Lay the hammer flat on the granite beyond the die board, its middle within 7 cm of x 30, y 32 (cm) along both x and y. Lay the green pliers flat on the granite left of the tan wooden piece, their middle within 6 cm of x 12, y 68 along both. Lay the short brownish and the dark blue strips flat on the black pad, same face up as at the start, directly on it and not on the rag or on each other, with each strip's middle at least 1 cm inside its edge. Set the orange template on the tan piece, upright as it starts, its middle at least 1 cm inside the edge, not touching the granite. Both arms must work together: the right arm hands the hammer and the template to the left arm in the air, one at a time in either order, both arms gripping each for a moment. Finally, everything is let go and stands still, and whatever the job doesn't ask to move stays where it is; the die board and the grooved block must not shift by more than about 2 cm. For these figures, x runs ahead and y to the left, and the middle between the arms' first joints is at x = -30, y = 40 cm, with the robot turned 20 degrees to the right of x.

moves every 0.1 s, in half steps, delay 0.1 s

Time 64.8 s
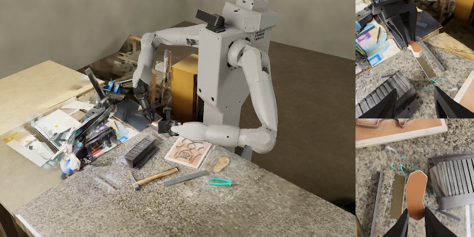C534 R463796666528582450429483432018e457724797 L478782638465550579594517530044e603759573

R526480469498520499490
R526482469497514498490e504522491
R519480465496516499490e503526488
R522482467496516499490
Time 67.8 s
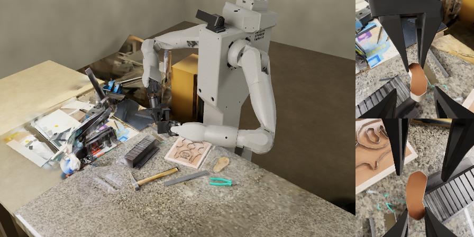C534 R472790652516580443415481450018e457732791 L475786644462549578592517535044e602763576

L495508511
L494510513
L497508512
L499504504500498500460
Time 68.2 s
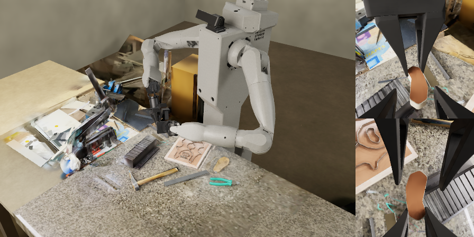C534 R472790652516580443415481450018e457732791 L474787646462549578592517535044e601764577

L500502500500498500460
L503504499500500500470
R503502502 L501502498500500500478
L501502498500500500478
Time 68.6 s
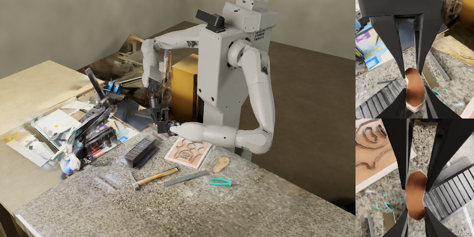C534 R471790652516580443415481451018e457732791 L475788647462549578592516535022e601764578

L501502498500500500478
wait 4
R502498501500500500527
R500498500500500500527
R500500500500500500523
R494502498499500502505
R496500499
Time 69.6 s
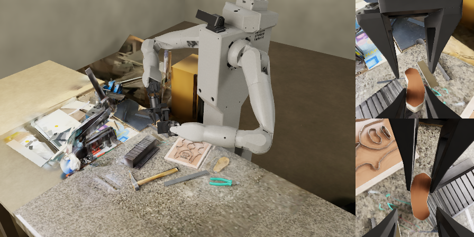C534 R473789652517580443416482450044e457732791 L474788647461549578592516535022e601764578

R496500499
hold
R492478516
R488456533
R486490546511498502500 L515504496
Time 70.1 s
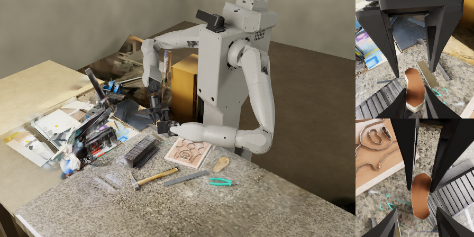C534 R472786656518580443416483449044e457730793 L475788647461549578592516535022e603764577

R482534548521496505500 L531508487500498500490
R491548535519496503500 L532512485
R496550524519494503500 L544516477501494498490
R495556518523492506500 L557516473504492498490
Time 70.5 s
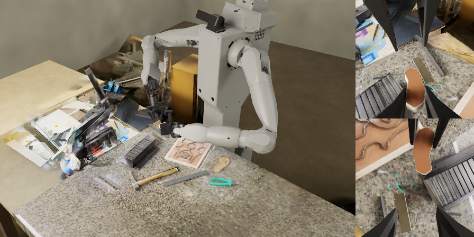C534 R471794663518587455418488444044e456728794 L479790644460549577591517537022e609762576

R494552513523492506500 L564518476502492497490
R495546511521492505500 L568528471503490495490
R495546511520492506500 L568522471504490498490
R492550512520492506500 L575522471504490498490
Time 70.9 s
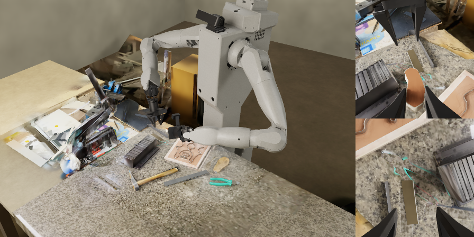C534 R470806668516595472422495437044e454730789 L493793639454546576588515544022e623757575

R496532507514494504500 L553520478502492497490
R496532507511496505500 L553520478503492495490e559476501
R495540511513494506500 L559516477507488497490
R496552517517494504500 L568516474507486500490
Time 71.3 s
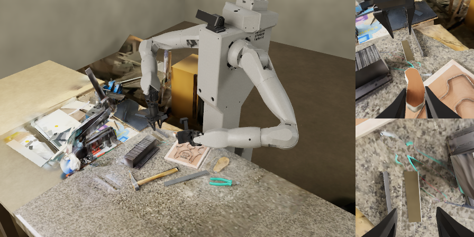C534 R469813670514597481424498435044e453731785 L501794634449544574585514550022e634752574

R499536509511496502500 L564528480502492494490
R496522499 L558526481503492495490
R496522499503498502500 L558514479506488499490
R499530502 L568516471507484497490
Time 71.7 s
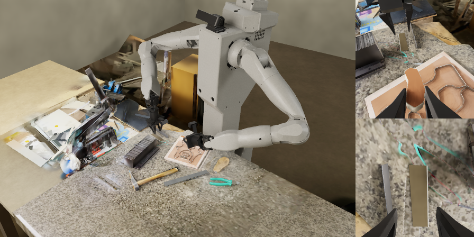C534 R468820672513598487425501433044e453733782 L514799629443541571580511558022e646742573

R503522499e508520496 L559522477503490495490
R504508498e509516501 L557522480505492496490
R506506502 L559518480506488499490
R506506502 L569520469506484499490
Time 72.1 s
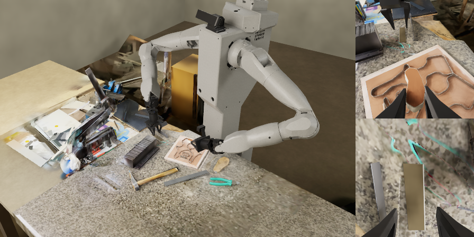C534 R468822672512598487426501433044e453735782 L522802626438539568576509564022e653733571

R503502499 L558522479503490495490
R503502499 L555520479503492495490
L557516476506488499490
L569520469506486499490
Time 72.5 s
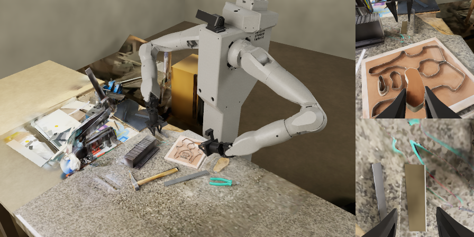C534 R468822672513598487426501433044e453735781 L535804620431536563570506572022e658722569

L557522476503490495490
L555522479503492495490
L557518476504490501490
L569520469504488501490
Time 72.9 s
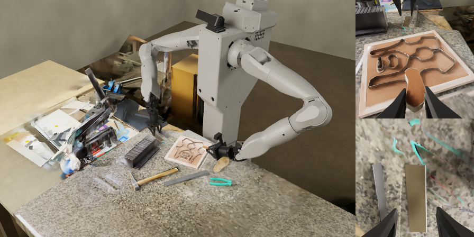C534 R468822672513598487426501433044e453735781 L545808616427533560564504577022e660713568

L557524476502492497490
L555520479502494497490
L557516476503492499490
L567520468503490499490
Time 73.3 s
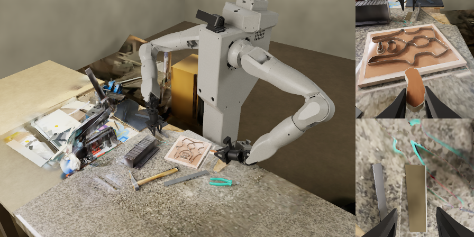C534 R468822672513598487426501433044e453735781 L554810612424532557561503580022e661707567

L549520477501494496490
L538526487502496497490
L532528485503496499490
L523536487
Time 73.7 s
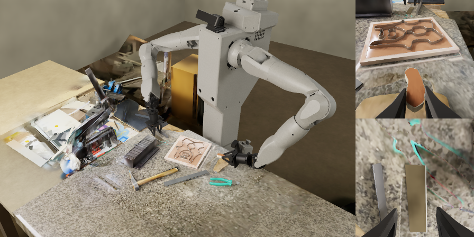C534 R468822672513598487426501433044e453735781 L563815608422532554558501582022e662705567

L511538495
L501528506
L497520505
L501512503500500500519
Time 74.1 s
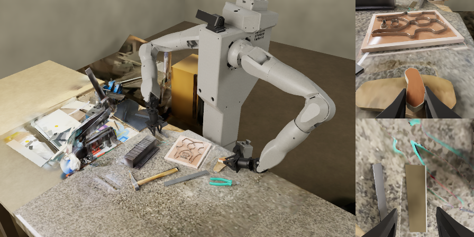C534 R468822672513598487426501433044e453735781 L565821607422532554557500582022e663709568

L502506501500500500519e509508508
L500502500500500500517e507504507
L505504503
L512508511
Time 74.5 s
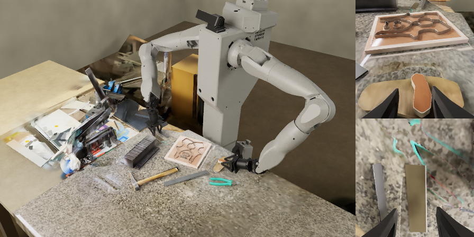C534 R468822672513598487426501433044e453735781 L565821607422532553556501583040e663711569

L509506508
L497500498
L494472494
L498448496
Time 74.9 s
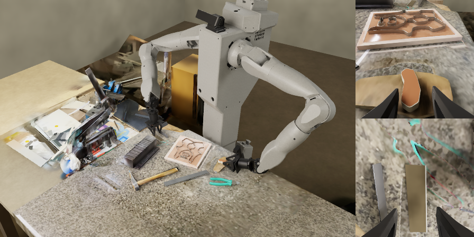C534 R468822672513598487426501433044e453735781 L565819608422532553556500583040e662706568

L510434485500502500509
L517438471498500499509
L520450467498500499506
L516466480
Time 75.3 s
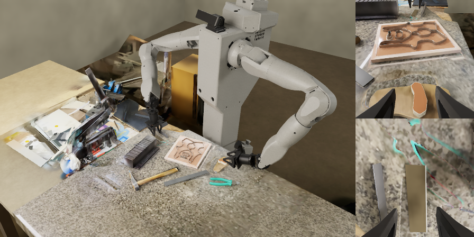C534 R468822672513598487426501433044e453735781 L566808602421532553556502583048e659695564

L514472486501502498514
L512474489501500498514
L512476489501500498508
L507480486
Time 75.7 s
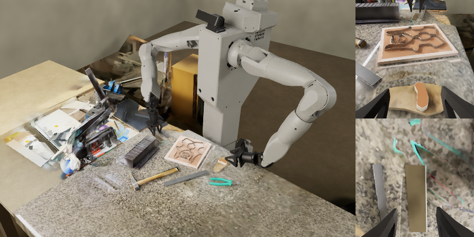C534 R468822672513598487426501433044e453735781 L568804600422532554557501582062e656688562

L505484489
L506486494
L506486494
L504486493
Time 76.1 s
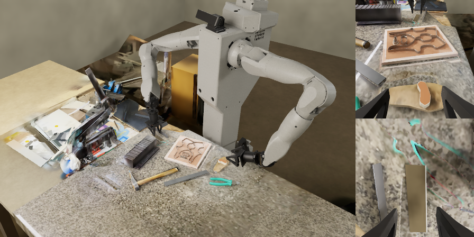C534 R468822672513598487426501433044e453735781 L569801599422532554557500582062e654684561

L506486492
L503490495e507490504
L501494498e510496507
L494494498
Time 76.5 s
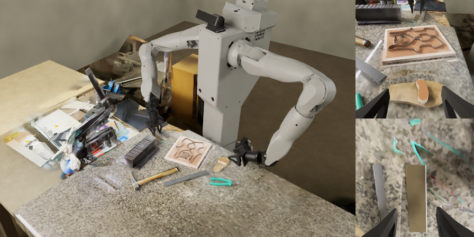C534 R468822672513598487426501433044e453735781 L573800598423534554557499582062e654681560

L485492497
L493496500
hold
hold
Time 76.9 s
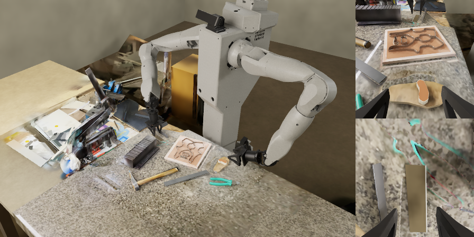C534 R468822672513598487426501433044e453735781 L571799598422532554557500582062e655681561

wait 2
R503504499500496500500
R507510497
R506512494500494500500
R502510494
R499512497
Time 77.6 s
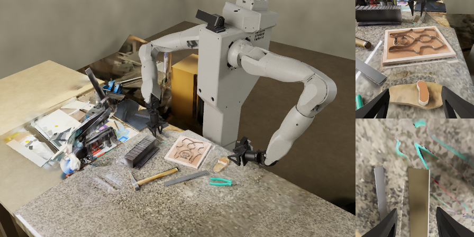C534 R469825671514598488428501430044e453736780 L571799598422532554557500582062e655681561

R498510499
R498512499
R500514500
R500512500e509514501
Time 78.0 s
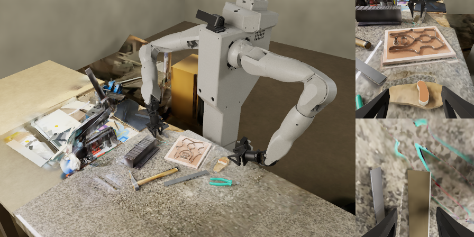C534 R469827671513598488428501430044e454737780 L571799598422532554557500582062e655681561

R500512500e509516501
R503516499
R503514499
R500500500
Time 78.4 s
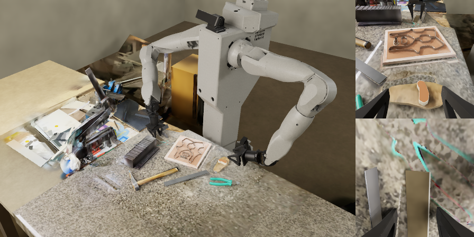C534 R469827671514598488428502430044e455738780 L571799598422532554557500582062e655681561

hold
hold
hold
R500502500500500500460
R500502500500500500460
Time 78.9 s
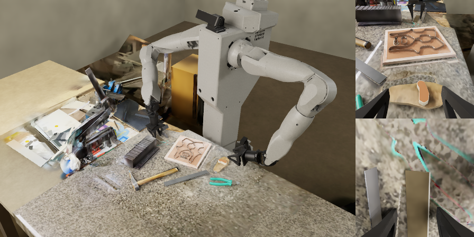C534 R470827672515598489428503430030e455739780 L571799598422532554557500582062e655681561

R495502497498500503470
R493502496498500503477
R493502496498500503477
R493502496498500503477
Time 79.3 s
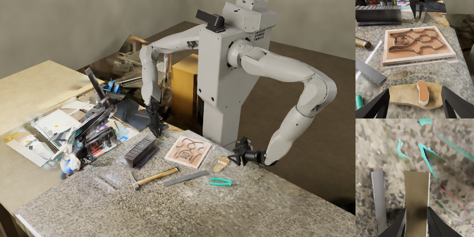C534 R470827672515598489429503430023e454738780 L571799598422532554557500582062e655681561

R493486496
R492470494
R494448498
R493430500
R486450500
R486480500
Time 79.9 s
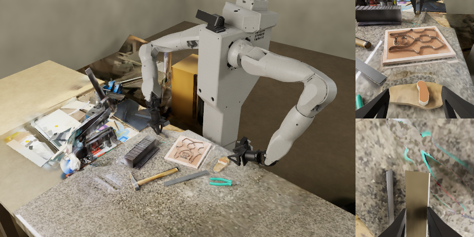C534 R470817670514598488430501429023e453735781 L571799598422532554557500582062e655681561

R493496503
R498500503
R498500503
R498500503
R498500503
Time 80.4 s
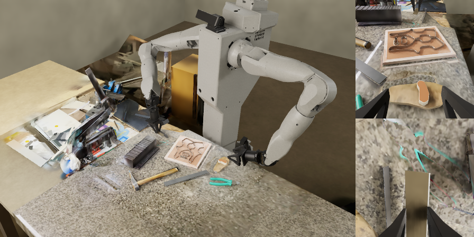C534 R469817670514598488429501429023e453734781 L571799598422532554557500582062e655681561

hold
hold
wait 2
R487498513
R473498525
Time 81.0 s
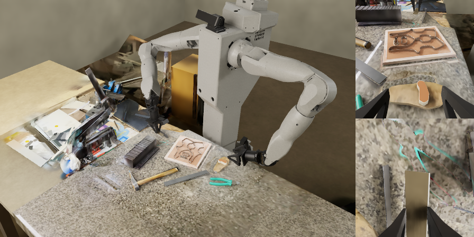C534 R468817672514598488429501430023e453733784 L571799598422532554557500582062e655681561

R457496543
R447496554
R457496539
R454494536
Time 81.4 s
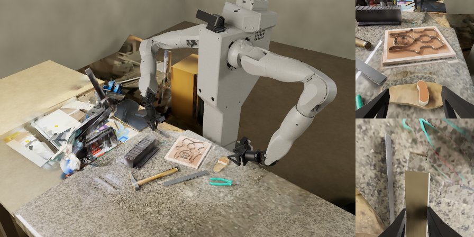C534 R461818681514598489428502430023e454730789 L571799598422532554557500582062e655681561

R452492540
R447490546499502502490
R438492557
R440494556
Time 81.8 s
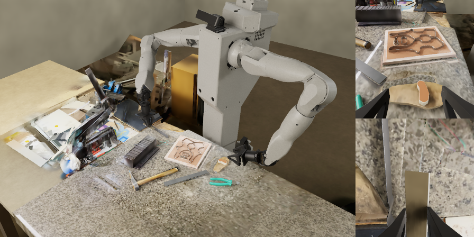C534 R452816689513598488428502431023e456725796 L571799598422532554557500582062e655681561

R445494550
R445494550e518486534
R442494550e519486532
R447502554
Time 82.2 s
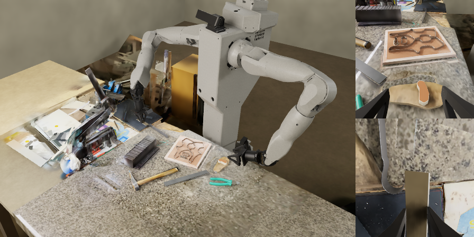C534 R439814698512598487428500431023e459720803 L571799598422532554557500582062e655681561

R456514562
R449512558
R457510543
R471518529
